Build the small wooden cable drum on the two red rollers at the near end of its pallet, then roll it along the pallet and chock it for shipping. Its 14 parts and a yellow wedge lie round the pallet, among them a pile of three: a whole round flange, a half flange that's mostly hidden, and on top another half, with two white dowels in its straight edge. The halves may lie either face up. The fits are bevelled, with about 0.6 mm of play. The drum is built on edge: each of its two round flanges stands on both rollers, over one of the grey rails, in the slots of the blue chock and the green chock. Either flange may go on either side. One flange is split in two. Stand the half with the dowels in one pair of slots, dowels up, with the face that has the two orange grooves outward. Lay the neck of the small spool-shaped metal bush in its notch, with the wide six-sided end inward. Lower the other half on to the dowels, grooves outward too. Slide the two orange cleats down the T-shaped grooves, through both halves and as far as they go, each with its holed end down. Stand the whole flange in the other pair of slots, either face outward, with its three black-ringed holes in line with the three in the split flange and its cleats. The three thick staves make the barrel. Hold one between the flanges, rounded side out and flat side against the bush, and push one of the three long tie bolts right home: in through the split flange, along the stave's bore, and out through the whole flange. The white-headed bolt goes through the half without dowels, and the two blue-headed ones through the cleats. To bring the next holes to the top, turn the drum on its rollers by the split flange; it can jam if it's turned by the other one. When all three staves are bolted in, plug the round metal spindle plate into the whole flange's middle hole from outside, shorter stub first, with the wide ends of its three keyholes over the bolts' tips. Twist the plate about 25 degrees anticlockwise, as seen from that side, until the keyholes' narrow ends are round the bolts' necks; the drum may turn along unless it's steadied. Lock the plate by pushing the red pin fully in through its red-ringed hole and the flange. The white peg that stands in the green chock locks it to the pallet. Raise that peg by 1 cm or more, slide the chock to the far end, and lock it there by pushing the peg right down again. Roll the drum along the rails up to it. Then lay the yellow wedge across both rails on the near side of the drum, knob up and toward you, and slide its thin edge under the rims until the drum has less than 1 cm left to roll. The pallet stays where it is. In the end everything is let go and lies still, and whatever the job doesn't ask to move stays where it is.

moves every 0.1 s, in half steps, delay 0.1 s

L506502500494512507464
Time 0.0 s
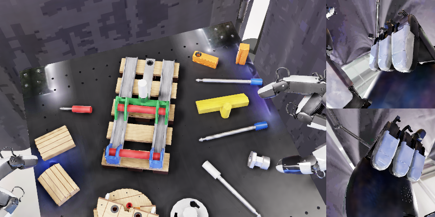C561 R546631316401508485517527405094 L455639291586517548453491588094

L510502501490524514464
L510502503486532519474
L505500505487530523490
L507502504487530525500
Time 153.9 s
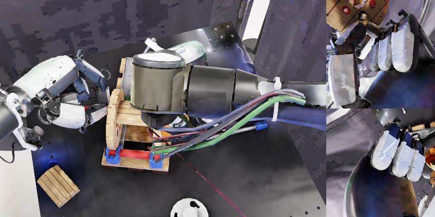C561 R509644328482596477487475404011 L477640330594533490511500599000

R518500503501502498521 L443494495489494511500
R518500503499502498521 L439488489477488525500
R529488502499502496516 L431482487478482533500
R546476500500504494510 L421480486486476536500
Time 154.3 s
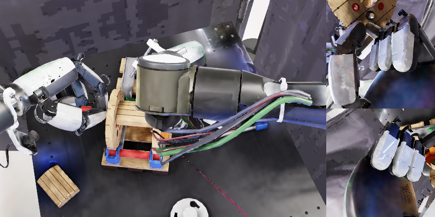C561 R509644327480595477490475404019 L475638327592536484511516598000

R556470499500504494507 L420482482494472536500
R562468502500506494506 L419482480502470538500
R551480504498508493505 L421478478509470536500
R538492506498508493505 L421480478517472536500
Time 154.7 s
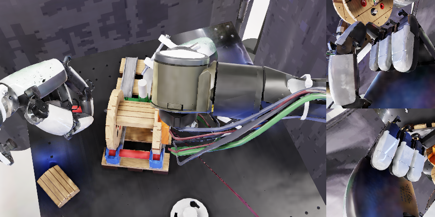C561 R514639327480595477490475404021 L470635322585552494494521598000

R528498506500506494505 L420480476524474534500
R526498503500504494505 L422480474526476532500
R524498503500504494500 L424478475527480528500
R524498504500506494500 L426478473528484526500
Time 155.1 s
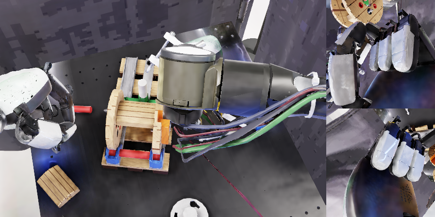C561 R515639326480595477490474404022 L464632317575566511482504598000

R520498503500504494500 L426476473531492523500
R512498501 L424478473534502528500
R506498502 L423480472533512532500
L427476472531518531500
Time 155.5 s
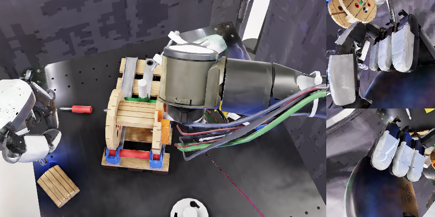C561 R517639327482596477487474404022 L458630314570569521480489597000

L435478474526520528500
L443484482516512523500
L447486489512506518500
L452484493509506511500
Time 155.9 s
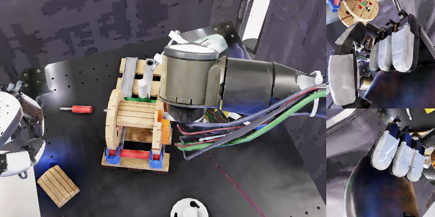C561 R517639327483596477487474404022 L455628310565573520494478597000

L452484493509508511500
L450484492509508513500
L453482491509508513500
L456484494508504510500
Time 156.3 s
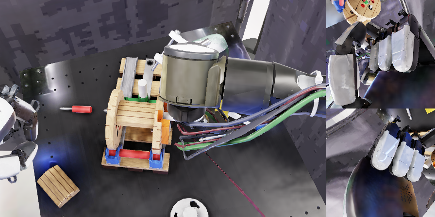C561 R517639327483596477487474404022 L453627308565574516504475597000

L459486499506498508500
L465488501505496505500
L468488502505496505500
L468488502503496505500
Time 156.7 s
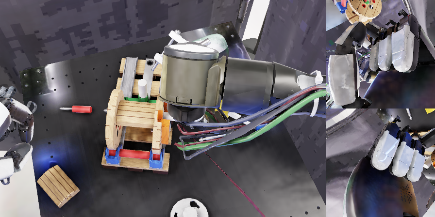C561 R517639327483596477487474404022 L452627307564575516506474596000

L468488502503494505500
L473490501503496505500
L485494500
L494498500
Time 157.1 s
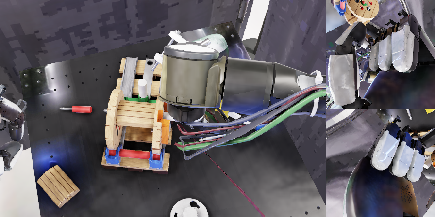C561 R517639327483596477487474404022 L448626308562576518505473596000

hold
hold
hold
hold
R476500518502490509476
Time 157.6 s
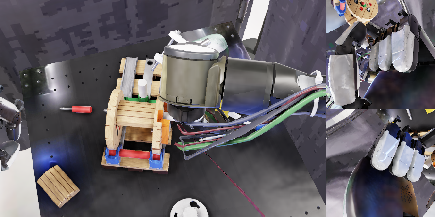C561 R517639327483596477487474404022 L447625308562577518505473596000

R453500537502480515476
R456498533502482515485
R458498532502484515500
R459502528503484513500
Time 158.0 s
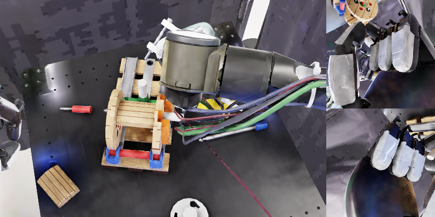C561 R510638333477594476500475403000 L447625308562576518505473596000

R458502530503484513500
R472502519502488509500
R477506514500492508500
R480510511500492506500
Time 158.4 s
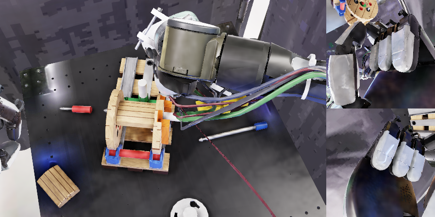C561 R504638338473593475510477403000 L447625308562576518505473596000

R482510512500492506500
R485510508501494504500
R487508509501494504500
R491508504
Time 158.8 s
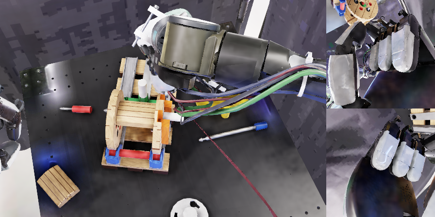C561 R502639341470592475515478403000 L447625308562576518505473596000

R494510500
R496516499
R499516498
R499510498
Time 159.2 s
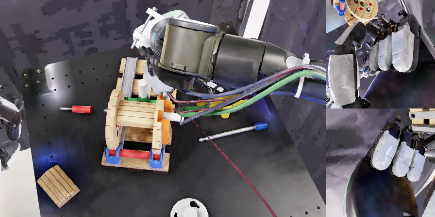C561 R501641341470592475516479404000 L447625308562576518505473596000

R497506497
R499506498
R499506496
R497504495
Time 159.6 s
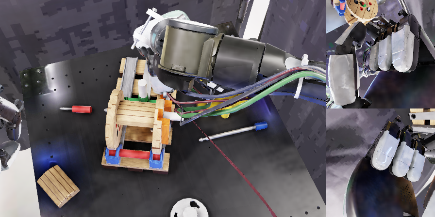C561 R501641341470592475516479403000 L447625308562576518505473596000

R499504496
R499504498
R499504498
R499502496
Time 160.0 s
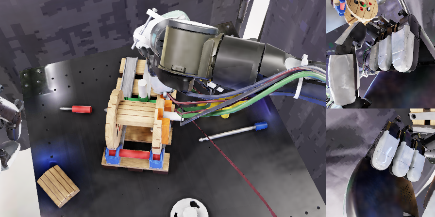C561 R501641342470592475516479403000 L447625308562576518505473596000

R499502496
hold
hold
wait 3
R500490485504502499500
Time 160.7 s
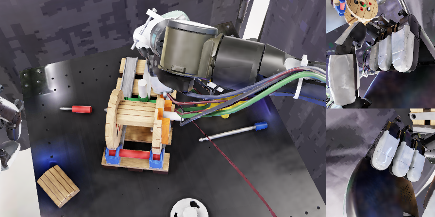C561 R501641342471592475516479403000 L447625308562576518505473596000

R503480474511502499500
R500476463516500496500
R499478458518498497500
R496484453518498497500
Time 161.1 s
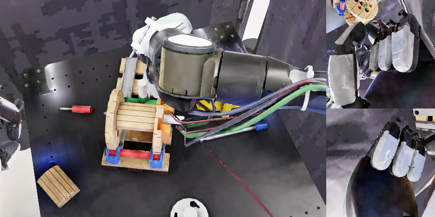C561 R501637337471595486514490402000 L447625308562576518505473596000

R495490451515498498500
R495498451516498496500
R497504451516498496500
R497508451516498496500
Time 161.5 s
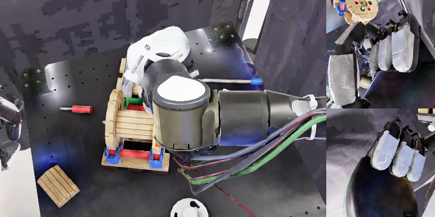C561 R500635328472596498514502401000 L447625308562576518505473596000

R497512451516498496500
R498518456518498497500
R498524456516498496500
R498526462514498495500
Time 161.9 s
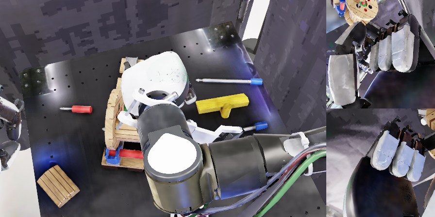C561 R499636320472596510515514402000 L447625308562576518505473596000

R499528466512500495500
R501524480509500496500
R503516488509500496500
R503500505509502498500
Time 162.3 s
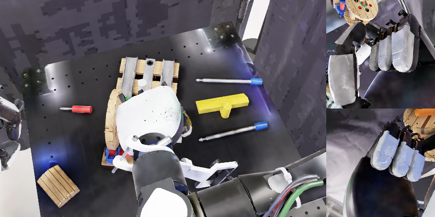C561 R498642312475596513518517403000 L447625308562576518505473596000

R503492513506504500500
R502468515506504502500
R502448517506502502500
R502454517506502502500
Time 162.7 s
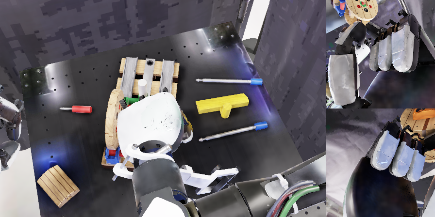C561 R499641312477596513517517403000 L447625308562576518505473596000

R499472518505502504500
R502486515
R503490513
R501488513
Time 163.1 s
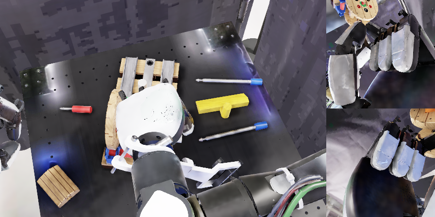C561 R499638312475596514517518403000 L447625308562576518505473596000

R501488513
R501490511
R500494508
R498496506
hold
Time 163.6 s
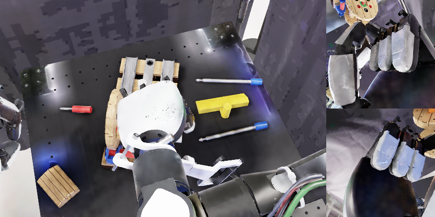C561 R499637313475596515516520403000 L447625308562576518505473596000

hold
hold
R508494502498486499500
R514490502494472500500
R526488505492466500500
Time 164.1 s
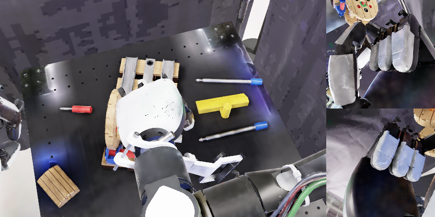C561 R499636313474596512526519405000 L447625308562576518505473596000

R535488510492466500500
R543490510494466500500
R549490509494466500500
R563492511496466501500
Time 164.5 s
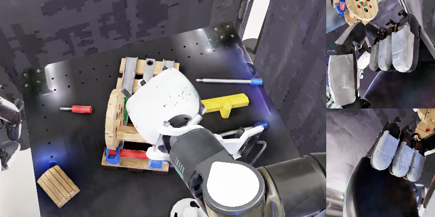C561 R505634314474597501549514414000 L447625308562576518505473596000

R572492511496466501500
R583494515498468501500
R587494514499470502500
R567496512499482502500
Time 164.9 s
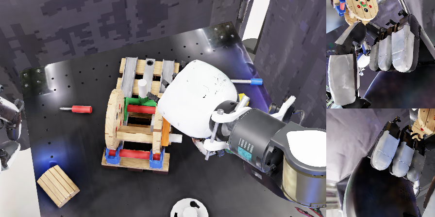C561 R517632316474596494569515430000 L447625308562576518505473596000

R568498510499486502500
R572498510502478501500
R565500505502482501500
R569498513501486502500
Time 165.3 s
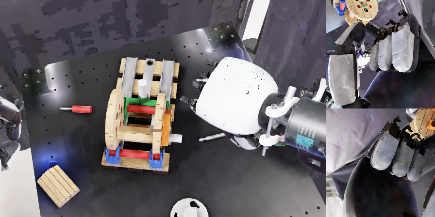C561 R528631318474596493578516440000 L447625308562576518505473596000

R577498515506480502500
R562498509503484503500
R565500514504484499500
R556500509506480500500
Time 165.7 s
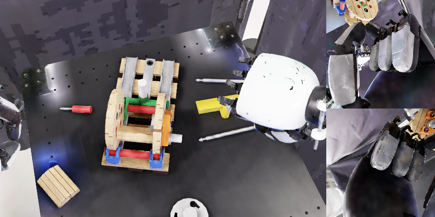C561 R539631320474596492585519451000 L447625308562576518505473596000

R550500506507478498500
R534498505502492501500
R528498506502488501500
R524500503502484501500
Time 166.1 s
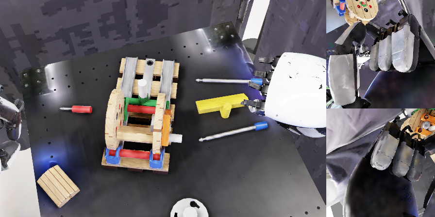C561 R546631320475597493590520462000 L447625308562576518505473596000

R524500503504484501500
R524500504504488501500
R518500501500492500500
R516500500501486502500
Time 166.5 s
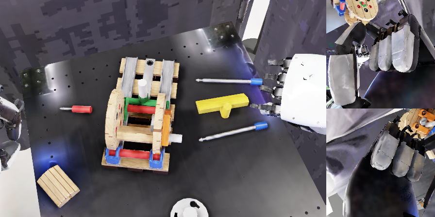C561 R550631321476597493593521471000 L447625308562576518505473596000

R516500500505478504500
R518502501503476505500
R510502501499486502500
hold
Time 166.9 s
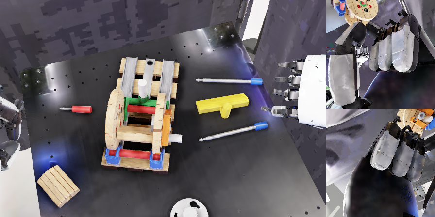C561 R554631322475597493596523484000 L447625308562576518505473596000

R497502497
R497502497
hold
hold
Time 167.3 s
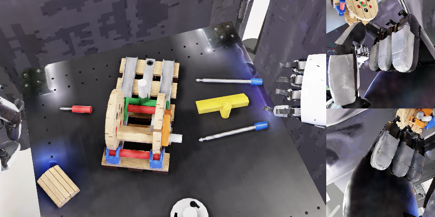C561 R553631322475597493596523485000 L447625308562576518505473596000

hold
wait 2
R498514506494514500530
R498530514487530501530
R498540514483538502526
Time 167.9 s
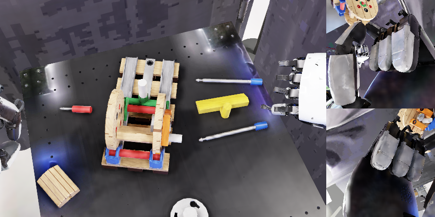C561 R553633324474596493594523475013 L447625308562576518505473596000

R497540512481538503516
R495540509480538505510
R495540511480538505507
R493542509478538504506
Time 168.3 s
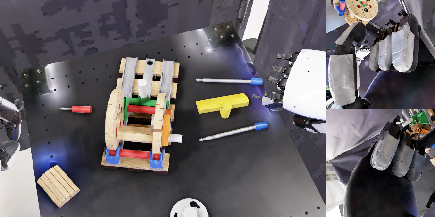C561 R553640327470595490584522450023 L447625308562576518505473596000

R493542509480536505505
R492540508479536507505
R492536508479536507505
R490534508479534507505
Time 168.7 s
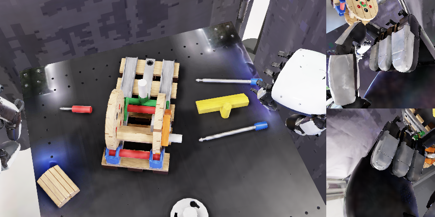C561 R553647331466593489569517430024 L447625308562576518505473596000

R490534508479534507500
R489534509481534509500
R487534509481536509500
R489532511483534508500
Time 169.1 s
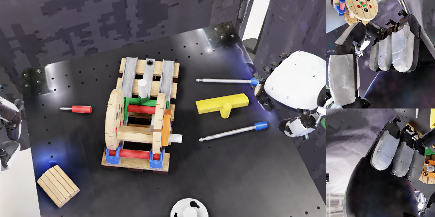C561 R553653333462592488552511415024 L447625308562576518505473596000

R488528507483532510500
R492524508488526507500
R493514504493514504500
R495512505495510503500
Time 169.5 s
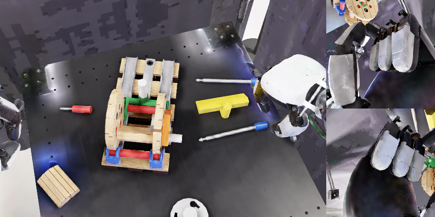C561 R552658334456589487537505407024 L447625308562576518505473596000

R496512507496512501500
R498514508493516502500
R494514507493516504500
R496514507493514502500
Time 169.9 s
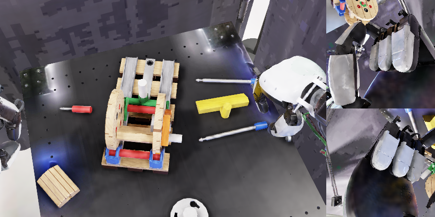C561 R552660336455588488528502404024 L447625308562576518505473596000

R496508505496510501500
R497504503
hold
hold
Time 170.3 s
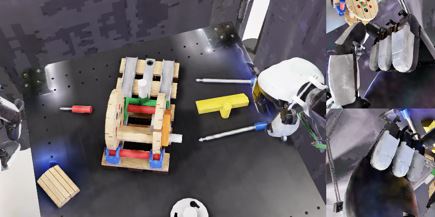C561 R551662336454588488524500403024 L447625308562576518505473596000

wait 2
R500512500
R500522500
R501528498
R501524498
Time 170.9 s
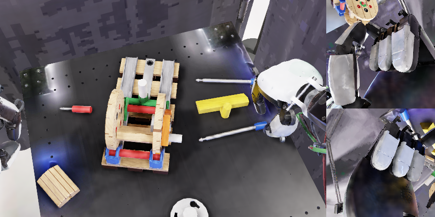C561 R551664336453588489523500403025 L447625308562576518505473596000

R500520500
R500518500
R500512500
R501514498500498500494
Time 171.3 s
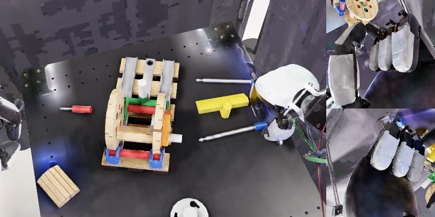C561 R551668336453588489523500403025 L447625308562576518505473596000

R500514500500498500494
R504512501
R502510501501500498478
R502510501501500498478
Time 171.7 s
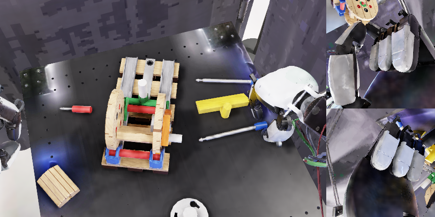C561 R551668336452587488524500403015 L447625308562576518505473596000

R502508501501500498487
R502506501501500498493
R502506501501500498493
R502506501501500498493
R500506500
R500506500
R502506501
R502506501
R500506500
R502506501
R502506501
R502506501
R500506500
R502506501
R502506501
R500506500
R502506501
R495480488498508499493 L502518499498510506540
R489454474496518501493 L506536500498520514540
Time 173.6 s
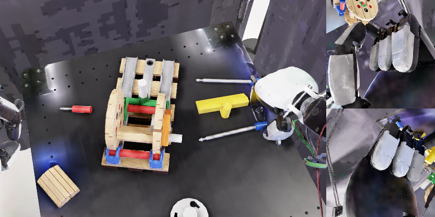C561 R551668336454588489522500402011 L447626307562577517507473596004

R482446468492522506493 L506542502498522516540
R482440468492524506493 L510542501496522513540
R484436467493526504493 L510542501496522515536
R481434464492526506493 L508542500496522515527
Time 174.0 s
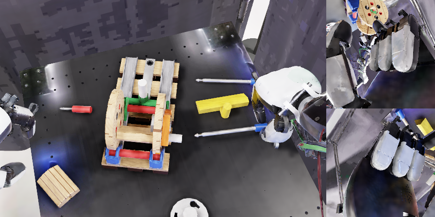C561 R548657330452587493508496400011 L448634307554584507523477595046

R478438459492526506493 L510542501498524516517
R478438459493526504493 L508542500498524516511
R476436458493526502493 L508544500496524515508
R484460475495516503493 L510552501495528517506
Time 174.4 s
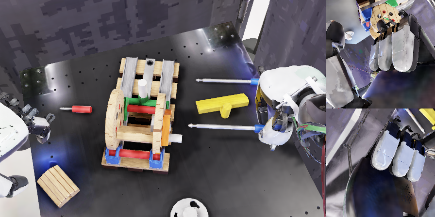C561 R545645323450586498490491401011 L449641307546589498539482590058

R489486487 L512558503496532522505
R497500495 L516558502497532520505
L516550502497528518505
L512540501496522513505
